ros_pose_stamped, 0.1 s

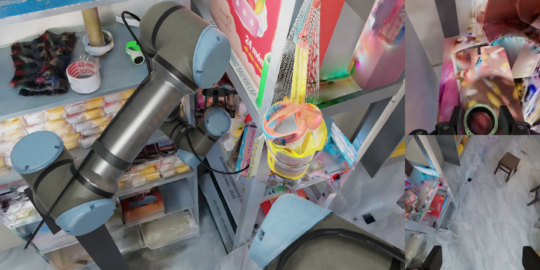R 371 -370 657, 46 0 -89, -1 -100 0, 88. L 575 335 103, 47 53 -71, 75 -66 0, 45. Camera -20 -288 1197, 37 43 -82, 75 -66 0
right_pose: {position: {x: 0.3707, y: -0.3700, z: 0.6568}, orientation: {x: 0.972, y: -0.004, z: 0.236, w: 0.001}}
right_gripper: {position: 0.0876}
left_pose: {position: {x: 0.5753, y: 0.3346, z: 0.1026}, orientation: {x: -0.840, y: -0.382, z: -0.350, w: 0.159}}
left_gripper: {position: 0.0451}

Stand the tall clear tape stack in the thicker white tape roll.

left_pose: {position: {x: 0.5723, y: 0.3314, z: 0.1083}, orientation: {x: -0.840, y: -0.382, z: -0.350, w: 0.159}}
left_gripper: {position: 0.0457}
